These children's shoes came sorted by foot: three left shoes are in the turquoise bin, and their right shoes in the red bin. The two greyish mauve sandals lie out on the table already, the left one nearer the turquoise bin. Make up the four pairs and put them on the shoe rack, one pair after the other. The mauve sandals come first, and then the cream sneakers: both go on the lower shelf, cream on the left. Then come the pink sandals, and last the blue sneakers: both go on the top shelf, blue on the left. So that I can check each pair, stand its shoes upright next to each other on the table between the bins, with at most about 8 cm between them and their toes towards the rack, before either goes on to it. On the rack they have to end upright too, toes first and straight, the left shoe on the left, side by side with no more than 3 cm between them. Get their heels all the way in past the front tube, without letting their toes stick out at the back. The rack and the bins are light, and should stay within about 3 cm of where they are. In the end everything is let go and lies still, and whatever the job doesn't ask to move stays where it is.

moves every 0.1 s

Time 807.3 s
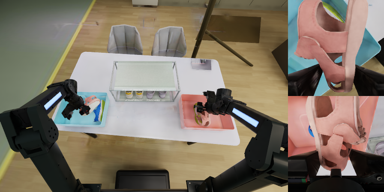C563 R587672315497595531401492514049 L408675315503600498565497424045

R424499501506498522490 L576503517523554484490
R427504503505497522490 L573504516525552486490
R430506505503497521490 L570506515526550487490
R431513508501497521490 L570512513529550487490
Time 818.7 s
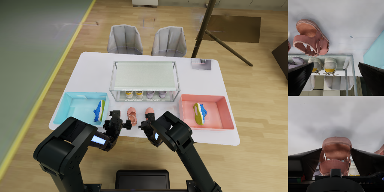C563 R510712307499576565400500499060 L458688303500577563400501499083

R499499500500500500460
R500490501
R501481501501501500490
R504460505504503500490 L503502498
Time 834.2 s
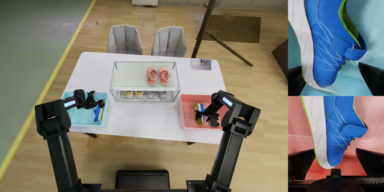C563 R603708308481593469598517492083 L413708337533589531406534503083

L499503499
L499502499
hold
hold
R500500500499500500460 L500501499500500501460
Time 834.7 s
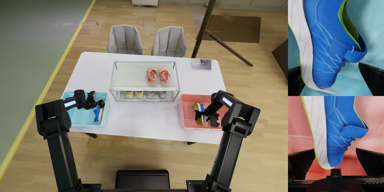C563 R603708308481593470598517492076 L413709337533589531406534503076

R500500500499500501460 L501500499500500501460
R499499499499500501460 L502500499499500501460
R498499499499500501460 L502500498499500501460
R499499499499500501460 L501500498499500501460
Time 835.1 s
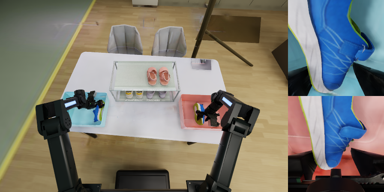C563 R603708308482593469598517492061 L413709338533589531406534503062

R499499499499500501460 L501500498499500500460
R498494499 L501495498
R499488499 L502490498
R501474500 L501476498
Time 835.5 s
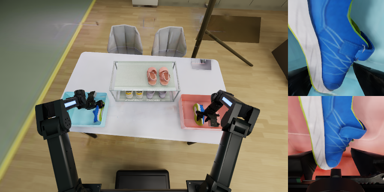C563 R602706307480592467598518491061 L413708336532590529406533502062

R502460503 L501461502
R503445504 L501444505
R502439502 L501436503
R489443504506491503490 L509440492497500506490
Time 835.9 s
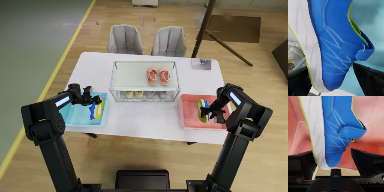C563 R602690308480593468598518491061 L413692337532590530406533502062

R478450506511483506490 L516447482493499513490
R459466512519472511490 L528464469487497526490
R448479517526464515490 L538477461484497535490
R440491521532458517490 L541495461486498546490
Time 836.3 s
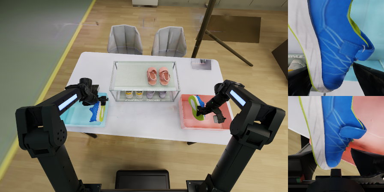C563 R585676309473594480589532532061 L426677326496599515400496500062

R437496522536456517490 L538504465490499552490
R439498522538457516490 L529517481498501554490
R441498523539458515490 L523526493505503553490
R441497522542458512490 L516535508511504546490
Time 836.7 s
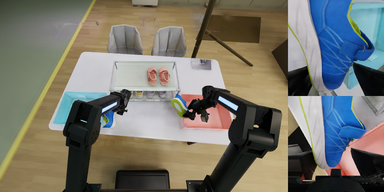C563 R561677312457590500551524582061 L440687319438577514423437507062

R438495522545458511490 L514536519515505541490
R438496522547459512490 L506531519513503527490
R439497523549460514490 L500524511509501516490
R448499520545466515490 L496513507505500508490
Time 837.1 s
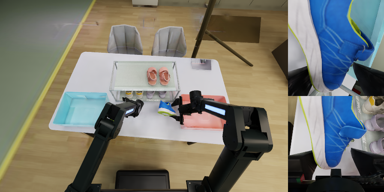C563 R537679315437576516504482598061 L444702324420555524444417502062

R454500517540471516490 L496508506503500505490
R471499514529481512490 L497503504502500503490
R482496512521489508490 L497500503502500503490
R493493511513495504490 L497497502502500503490
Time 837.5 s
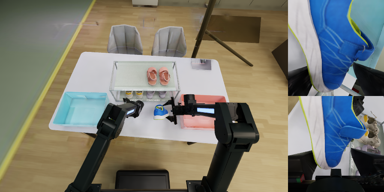C563 R527681317424561520488456589061 L444705324419554525445416501062

R497493509508498502490 L497496502502500503490
R498493508506499501490 L497496502
R498493508506499501490 L496496502
R499493508506499501490 L496496502
